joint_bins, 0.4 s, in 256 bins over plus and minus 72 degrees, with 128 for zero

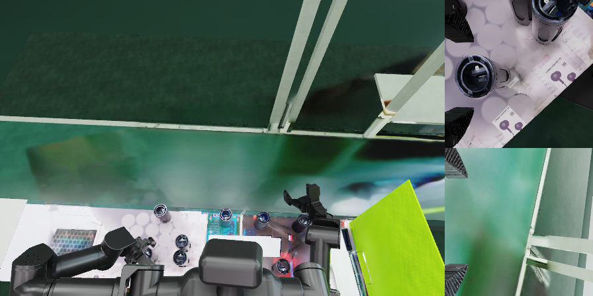R joints 11 -16 -16 -118 0 46 33, 477 -336 206, 79 22 -58, 29 -96 2, 105. L joints -6 103 -59 -137 -32 9 -43, 173 368 165, 1 1 -100, -70 71 0, 86. Camera -4 28 1489, 48 -1 -88, 1 -100 1

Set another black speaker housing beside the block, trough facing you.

128 128 128 128 128 128 128 255 131 116 128 139 121 126 127 208
